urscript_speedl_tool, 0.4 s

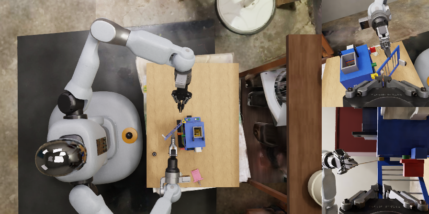R 103 1726 -118, 2 0 100, 0 100 0, 10. L 134 1657 -6, 0 67 -75, -98 16 14, 4. Camera 1992, 2 100 1, 100 -2 0

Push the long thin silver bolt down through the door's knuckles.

speedl(in_tool([0.000, 0.000, 0.000, 0.00, 0.00, 0.00]), a=5) # right
rq_move(255) # right
speedl(in_tool([0.130, -0.064, 0.002, 0.17, 0.42, -0.54]), a=5) # left
rq_move(255) # left
